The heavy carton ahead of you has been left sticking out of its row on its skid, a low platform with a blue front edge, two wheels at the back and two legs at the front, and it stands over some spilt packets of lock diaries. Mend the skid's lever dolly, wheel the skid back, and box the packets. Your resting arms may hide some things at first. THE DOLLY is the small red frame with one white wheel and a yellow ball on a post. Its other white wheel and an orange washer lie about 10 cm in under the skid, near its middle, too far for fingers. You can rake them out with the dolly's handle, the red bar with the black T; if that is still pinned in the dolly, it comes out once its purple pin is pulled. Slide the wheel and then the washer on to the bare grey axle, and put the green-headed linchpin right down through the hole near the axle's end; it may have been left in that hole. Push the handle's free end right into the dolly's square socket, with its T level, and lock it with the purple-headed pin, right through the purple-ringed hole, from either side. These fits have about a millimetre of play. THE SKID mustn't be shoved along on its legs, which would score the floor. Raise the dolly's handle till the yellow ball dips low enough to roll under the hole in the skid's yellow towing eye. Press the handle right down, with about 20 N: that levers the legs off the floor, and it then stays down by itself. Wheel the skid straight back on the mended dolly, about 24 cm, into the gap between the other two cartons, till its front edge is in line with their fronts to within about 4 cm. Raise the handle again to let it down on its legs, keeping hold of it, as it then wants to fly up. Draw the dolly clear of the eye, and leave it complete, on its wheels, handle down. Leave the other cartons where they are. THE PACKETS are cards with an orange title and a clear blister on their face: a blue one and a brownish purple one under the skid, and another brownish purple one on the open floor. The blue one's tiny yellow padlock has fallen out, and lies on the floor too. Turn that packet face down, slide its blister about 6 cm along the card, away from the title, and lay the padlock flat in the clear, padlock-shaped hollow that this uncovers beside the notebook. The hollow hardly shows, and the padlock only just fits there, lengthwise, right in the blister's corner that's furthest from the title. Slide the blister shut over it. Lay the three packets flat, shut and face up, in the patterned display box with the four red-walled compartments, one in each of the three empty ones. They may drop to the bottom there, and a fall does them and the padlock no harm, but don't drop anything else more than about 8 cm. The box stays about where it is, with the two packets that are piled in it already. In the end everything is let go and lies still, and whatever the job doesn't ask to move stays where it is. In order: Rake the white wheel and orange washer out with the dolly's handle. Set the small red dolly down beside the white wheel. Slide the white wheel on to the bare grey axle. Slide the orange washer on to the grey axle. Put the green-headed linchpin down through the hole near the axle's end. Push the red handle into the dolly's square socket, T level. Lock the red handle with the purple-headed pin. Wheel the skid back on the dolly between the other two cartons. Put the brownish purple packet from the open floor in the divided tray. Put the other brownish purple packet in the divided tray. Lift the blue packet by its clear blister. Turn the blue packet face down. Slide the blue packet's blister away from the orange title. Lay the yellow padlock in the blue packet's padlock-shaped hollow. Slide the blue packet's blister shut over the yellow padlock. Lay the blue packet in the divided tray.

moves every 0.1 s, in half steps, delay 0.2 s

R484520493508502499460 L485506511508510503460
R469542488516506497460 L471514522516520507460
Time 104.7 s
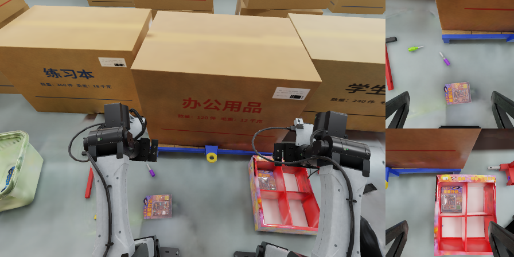C552 R580637329504587549600499493098 L457638334503589546600500494098

R455558479526508496461 L453530517514516507461
R453548483536512494481 L444532510514512507480
R459542493542518493490 L444532504514508505490
R478522507536518496500 L462520504512510503500
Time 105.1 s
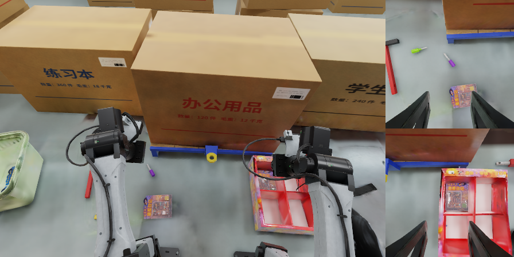C552 R574647324504586551600499494046 L451644336502588547600502491045

R481524513534522498500 L462522504512508503500
R479526517536526498500 L456526503512506503500
R464542508536524498500 L444540498508502501500
R480524507532524498500 L460526499508504501500
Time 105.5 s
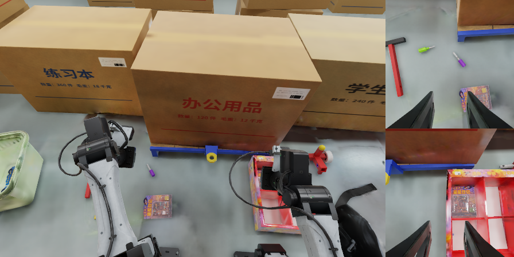C552 R565656322508576564600497490041 L441651335500587549600504491040

R483520511532526500500 L460524503510504503500
R477522514532526500500 L456530503508504501500
R460540509530522500500 L444544498506500502500
R476528508526522500500 L456534503506502500500
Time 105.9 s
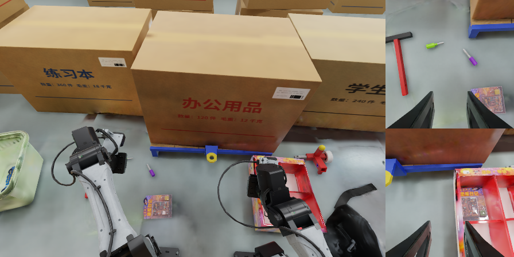C552 R559663321512570571599497487041 L433657334498587549600506494040

R479524511526526502500 L456538505506504500500
R473524514528526502500 L452540505506502500500
R457538511526520502500 L442548500
R471534510522520503500 L456540503504502500500
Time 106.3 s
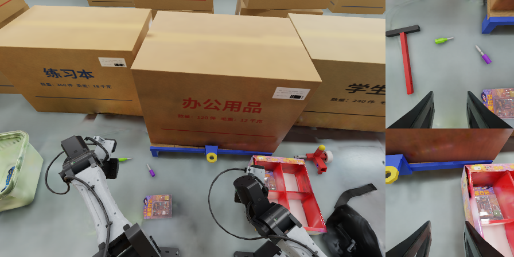C552 R550671321514562577599498484041 L423665332495587549600507498040

R471528514524522506500 L456540503504502500500
R463524516531524508500 L454542503506500500500
R449532515531522510500 L442552498504498498500
R467522512527520508500 L456542499
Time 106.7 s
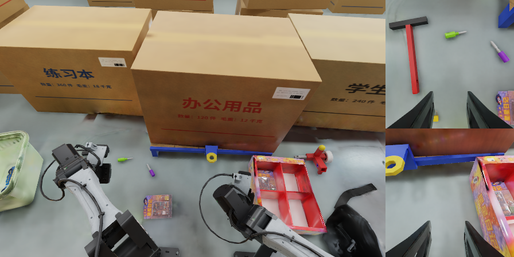C552 R542680321518559579598497481041 L415671331494587549600507500040

R469520512527520510500 L458542501504500496500
R463522512529518510500 L460542499506500496500
R450540509526514504500 L449552493504498494500
R464530508522514505500 L464546494502498494500
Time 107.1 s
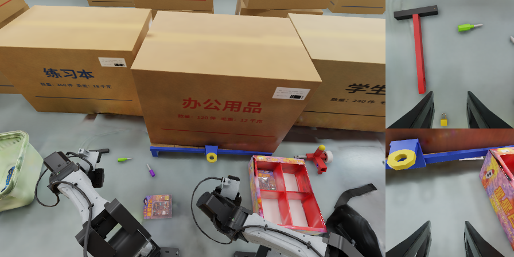C552 R534687322520553582597500476041 L407679329492588548600507504040

R464524508524514502500 L464546496504500494500
R456524509524512502500 L462546496504500494500
R446532507522510499500 L453552493504498494500
R456524509520508499500 L462546494502498494500
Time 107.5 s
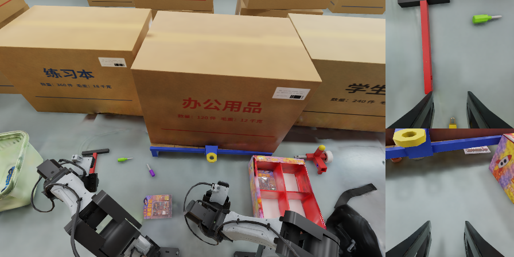C552 R525697322524548584596500473041 L398688327492588547600505508040

R464514508520508501500 L468534500504500496500
R470510508520508499500 L470524504506500498500
R472510506518506497500 L470522504506500496500
R478510505516506495500 L472518504506500496500
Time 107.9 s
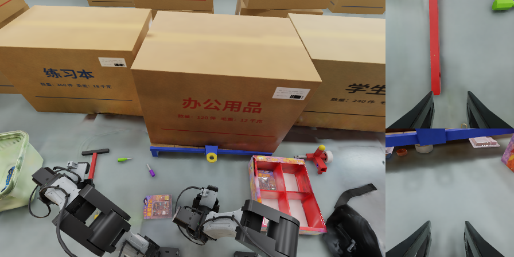C552 R517704323525544586596501472041 L392696325493589544599502511040

R486504505514506495500 L476510506506502498500
R490500505514504493500 L480502507508502499500
R494498502511504491500 L483500509508502499500
R496500500511504491500 L485502509506502498500
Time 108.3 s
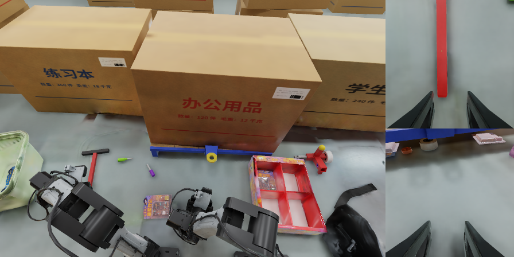C552 R513708323526542587595503470041 L389700324494590544599501512040

R496500500511504489500 L485504509506502496500
R498500500509502489500 L484504507506502496500
R504498500509502487500 L488502507506500498500
R508494499509502487500 L492498506506502498500
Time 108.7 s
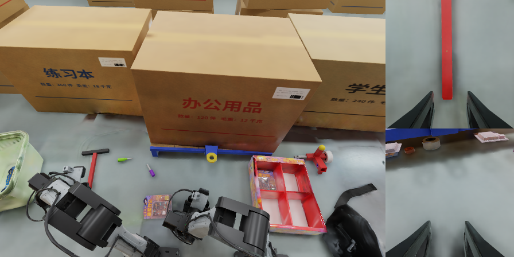C552 R510710323526541588595504470041 L387701324494590544599501512040

R508492501509502487500 L497496508506502498500
R510490501507502490500 L499496508506502496500
R512488499507502488500 L499496508506502496500
R512488499507502488500 L500496506506502496500
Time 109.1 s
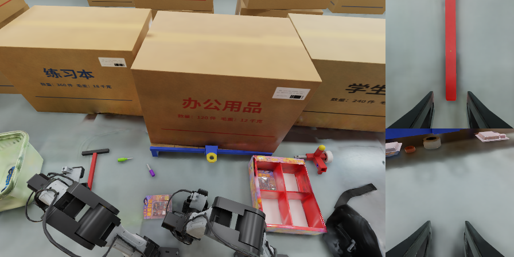C552 R510710323526540588595504470041 L386702324493589544599502513040

R512488499507502488500 L500496506
R510492499505500490500 L502496504
R508496499503500492500 L502498502
R504498500
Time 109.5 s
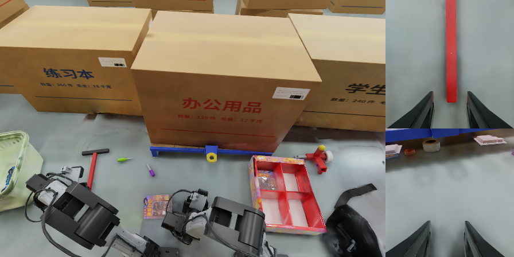C552 R510709323528538588595502469041 L385701325494588546599501512040

L504502498
hold
hold
hold
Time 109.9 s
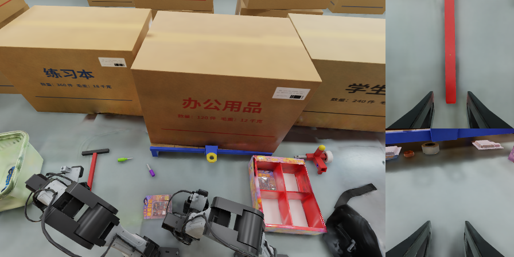C552 R511709323529536589595500469041 L386701325495588547599499512040

hold
L491494513514502507500
L482488525529506512500
L481492523541506515500
L489498515547506515500
L500516504541502511500
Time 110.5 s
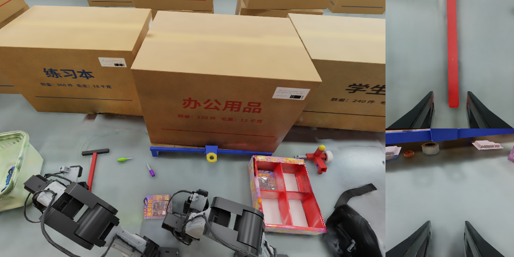C552 R511709323529535589595500469041 L384700326493585553599501511040

L500516502533502510500
L500514504527502510500
L498514506519502509500
L502520504510502503500
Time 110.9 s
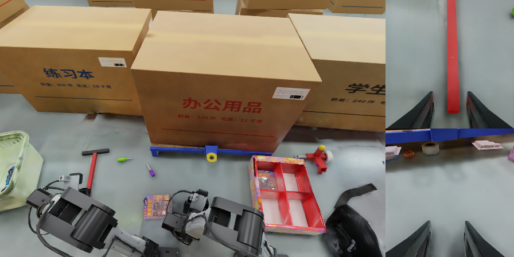C552 R511709323529535589595500469041 L384705325491574567599501512040

L506522502
L508522499502500500500
L510522497500500498500
L510524497
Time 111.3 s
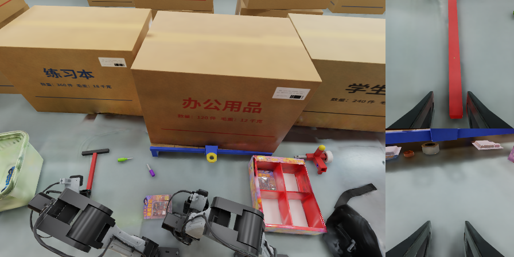C552 R511709323529535589595500469041 L384707325491571569599502512040

L512526495498500496500
L512522495
L510516495
L508512495
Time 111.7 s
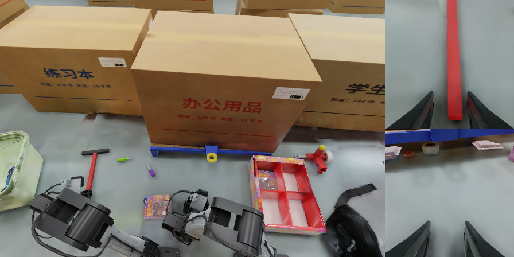C552 R511709323529535589595500469041 L385710325492572569599500512040

L508510497
L508510497
L508510497
L508510497
L504506498
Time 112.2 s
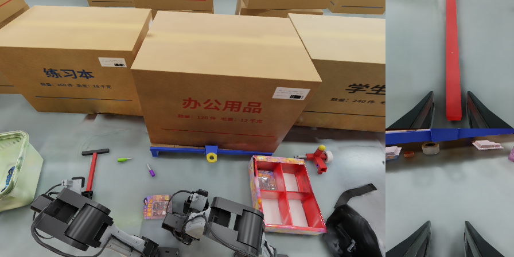C552 R511709323529535589595500469041 L385711325492572569599500512040

hold
hold
hold
hold
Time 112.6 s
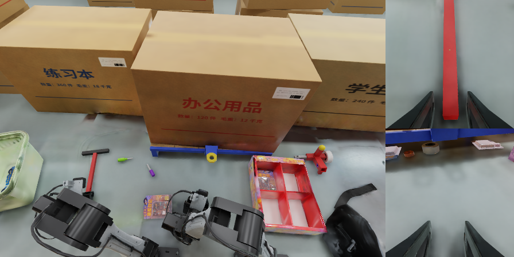C552 R511709323529536589595500469041 L386711325492572569599500512040

hold
R510486503496490494500 L500502500498498500460
R519472509491478489500 L500502500498498500460
R543454507490472493500 L500500500498498500483
R551438513492470501500 L500500498498500500485
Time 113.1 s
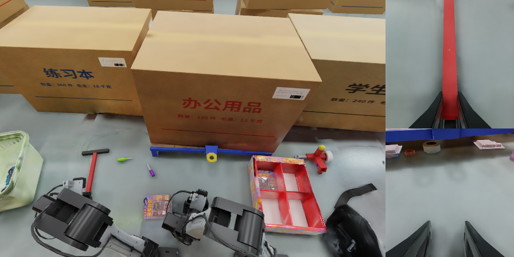C552 R512709323527537589596497472041 L386711325492572569599500512016

R545440515494470506500 L500500498498498500485
R544458527497466508500 L500500498498498500485
R547476539497462510500
R539484540499462512500
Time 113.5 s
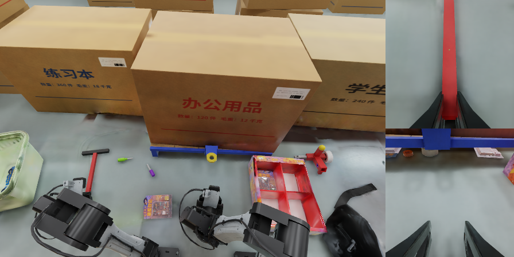C552 R523702324517541589598494484041 L386711325492572569599500512016

R523498545497458514500 L516494493496502494490
R505508552495454518500 L531486488493504486490
R499510546495460518500 L535484486493506484490
R499516542495462516500 L534460474493508486490
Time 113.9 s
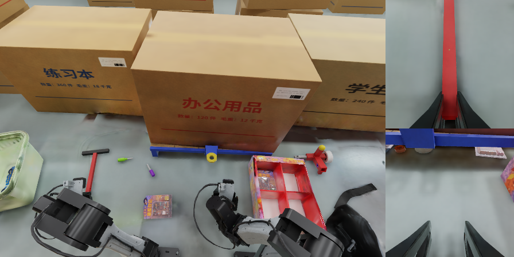C552 R535703329507548588600496495041 L386711324492572569599500512016

R499518542493462514500 L532438464495510490490
R507520542493466512500 L530428460497512492490
R498506530499474512500 L521416455502510498490
R479488521507480512500 L511408455508510503490
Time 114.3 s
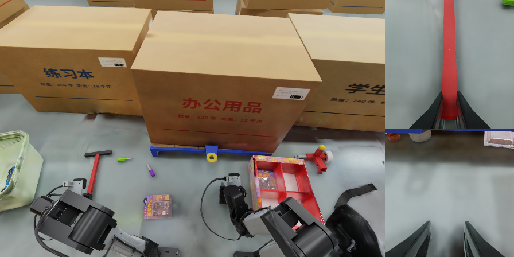C552 R542710336495556582600501505041 L390708320498575566599494510016

R482490507505488508500 L507398451510510507490
R488490505504494506500 L506414472512510507490
R490490505504496506500 L531420484514510507490
R492490505504496506500 L559428490514510507490
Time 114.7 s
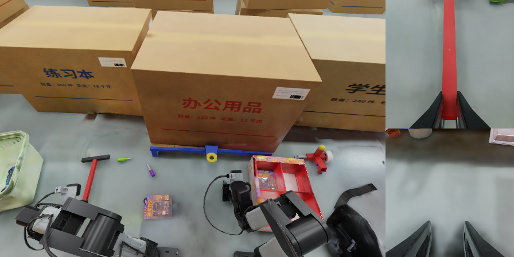C552 R542711338489557581599503511041 L391699310498578563599494511016

R492490505504498506500 L568432492514508507490
R492490505504496506500 L580446499514508503490
R492490505504498506500 L586462504514506501490
R496490504504498504500 L595472510514508497490
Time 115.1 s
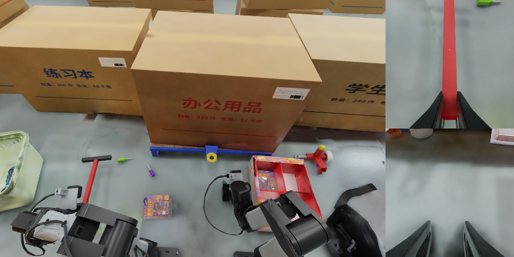C552 R542711338488557581599504512041 L398691306496578563600498509016

R498492504 L599474512514506495490
R500492504 L597474516514506495490
R502494502 L599478516512506493490
R502496502 L577478515512504493490
